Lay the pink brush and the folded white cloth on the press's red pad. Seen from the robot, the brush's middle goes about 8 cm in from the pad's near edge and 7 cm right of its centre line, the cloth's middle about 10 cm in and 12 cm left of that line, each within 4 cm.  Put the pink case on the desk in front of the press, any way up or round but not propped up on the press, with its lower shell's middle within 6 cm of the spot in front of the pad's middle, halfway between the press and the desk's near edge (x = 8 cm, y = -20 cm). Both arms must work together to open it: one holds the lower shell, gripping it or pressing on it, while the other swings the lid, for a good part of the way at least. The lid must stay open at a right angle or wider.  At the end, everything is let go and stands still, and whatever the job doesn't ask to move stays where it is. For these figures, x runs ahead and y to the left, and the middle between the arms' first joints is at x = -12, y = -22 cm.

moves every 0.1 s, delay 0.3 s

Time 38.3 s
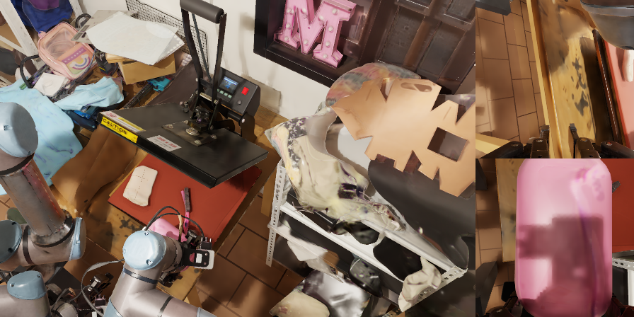C558 R469775340519595524557469576086 L407814339534566567550427547023

R459583503500496500490
R469583501
R476582499
R484572498
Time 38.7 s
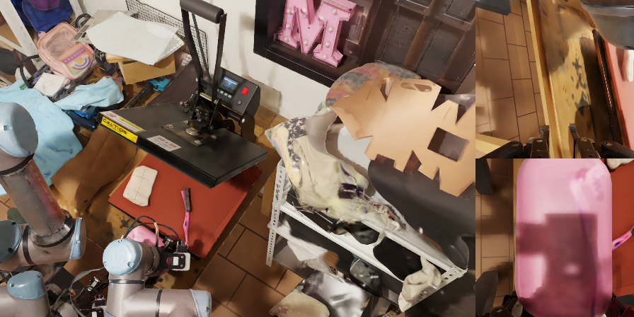C558 R453794343518595525552469580086 L407814339534566567550427547023

R490563498
R495548498
R497536498
R499523498
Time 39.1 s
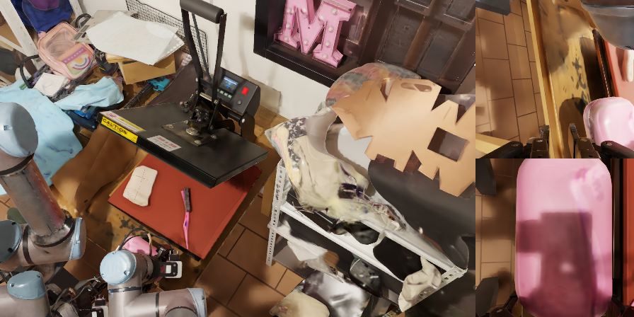C558 R447815344517595525550469581086 L407814339534566567550427547023

R499514499
R500508499
R500504499
hold
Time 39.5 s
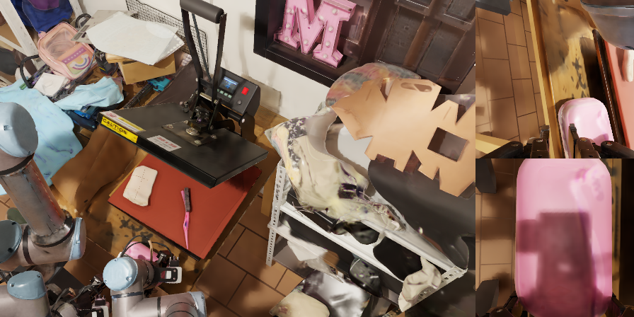C558 R446823343517595525550469581086 L407814339534566567550427547023

hold
hold
hold
hold
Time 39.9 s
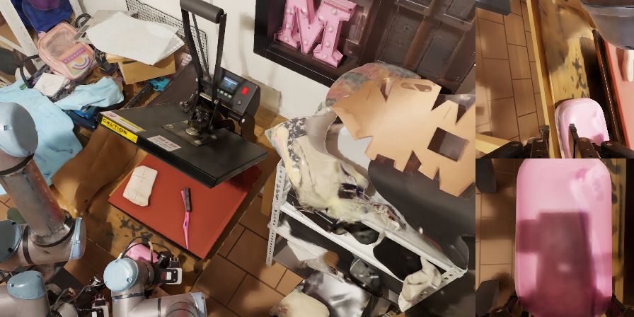C558 R446824343517595525550469581086 L407814339534566567550427547023

R500500500500500500514
hold
hold
hold
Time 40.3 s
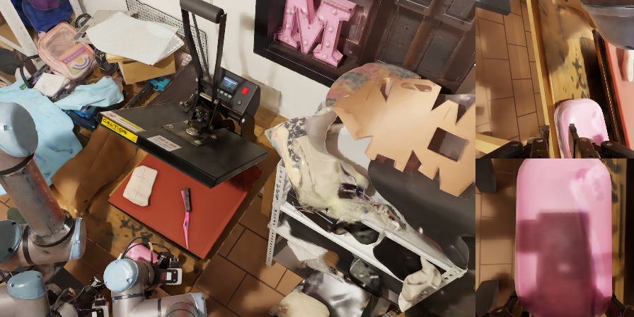C558 R446824343517595525550469581086 L407814339534566567550427547023

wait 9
R500500501
R501502501
R502503500
R503503500
R504504499
R505502497
R506500495
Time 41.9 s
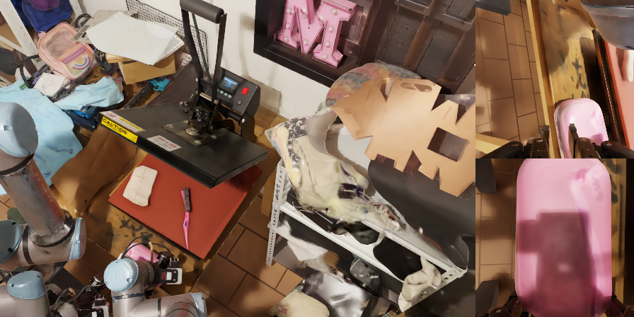C558 R446824343517595525550469581087 L407814339534566567550427547023

R505500496
R504499496
R503500497
R501500498
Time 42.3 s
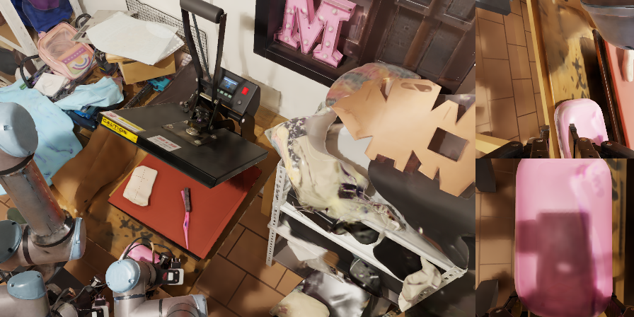C558 R447825343517595525550469581087 L407814339534566567550427547023

hold
hold
hold
R498495499500500499500
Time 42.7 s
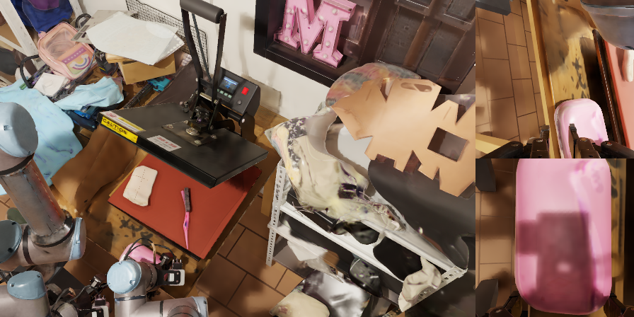C558 R448824343517595526550469581087 L407814339534566567550427547023

R495490499499500498500
R494490500
R494491502
R494494503
R493497505
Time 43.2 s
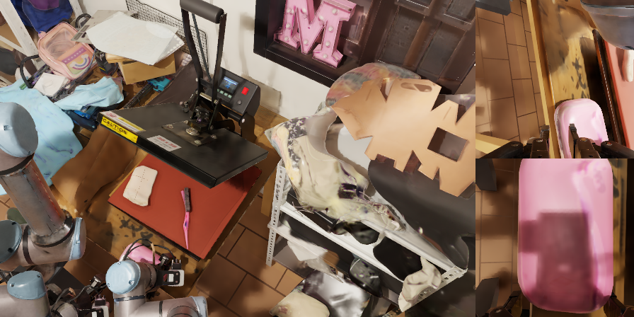C558 R447824342518595525550469581087 L407814339534566567550427547023

R493498506
R492499506
R494500505
R496500503
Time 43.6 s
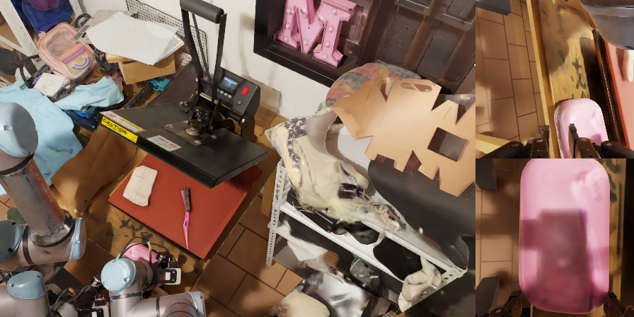C558 R446822342519595525550469581087 L407814339534566567550427547023

R497500502
R498499502
R499499502
hold
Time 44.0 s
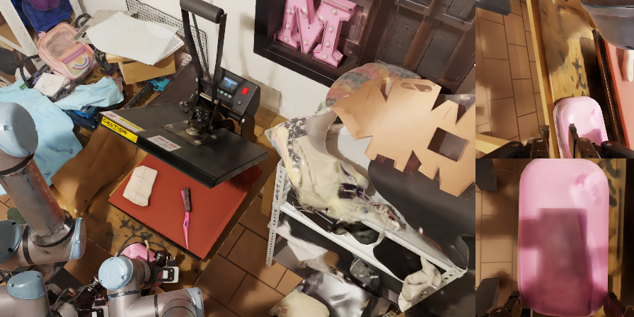C558 R445822343519595524550469581087 L407814339534566567550427547023

hold
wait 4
R500500499500500500489
R500501499500500500489
R500501499500500500489
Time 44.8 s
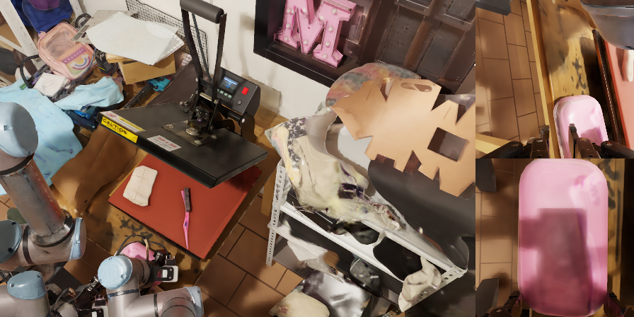C558 R444822344519595525550469581087 L407814339534566567550427547023

hold
hold
hold
hold
hold
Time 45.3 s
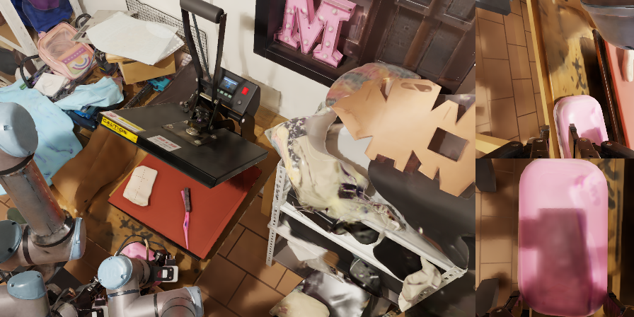C558 R444822344519595525550469581087 L407814339534566567550427547023

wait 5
R500498499497500502490
R499496498494500504490
R499494497488501507490
R498492497484501510490
R498490497480501513490
R497489497477501515490
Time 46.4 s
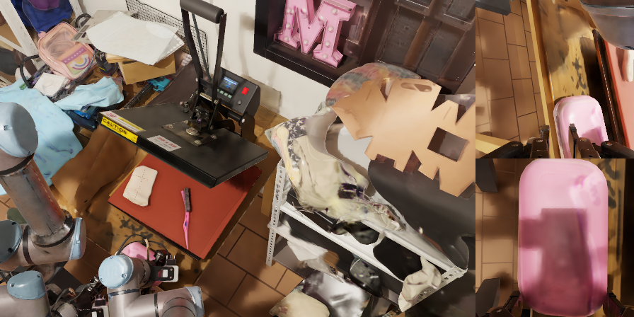C558 R444822343517596522550472582086 L407814339534566567550427547023

R497487497474501517490
R497486498473501518490
R498485498472501519490
R498485499472501519490
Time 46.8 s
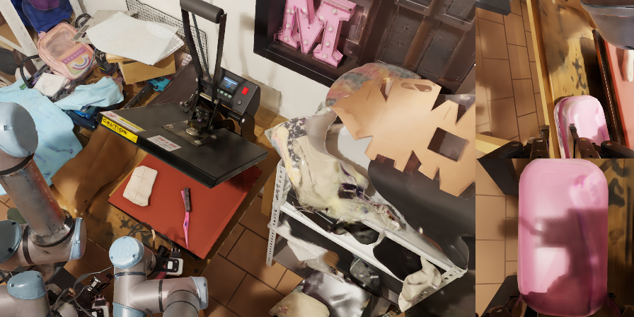C558 R444820343509599508553489584086 L407814339534566567550427547023

R499486499473501518490
R499486500474501517490
R500488501477501515490
R500489501480501513490
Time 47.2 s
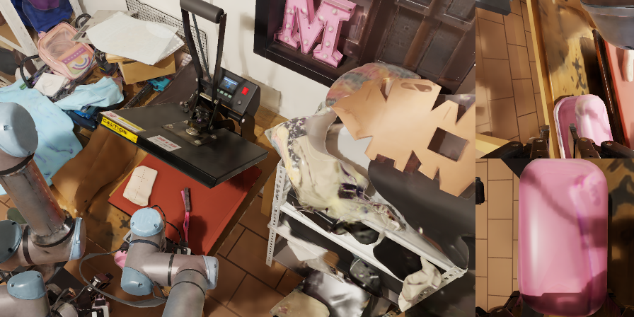C558 R443817342494599485553516583086 L407814339534566567550427547023

R500492501486501509490
R500495501491501506490
R500497501495500503490
R500498501
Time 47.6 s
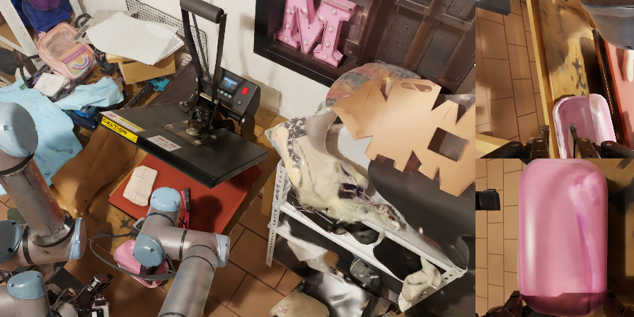C558 R443814342482592466550539577086 L407814339534566567550427547023

hold
hold
hold
hold
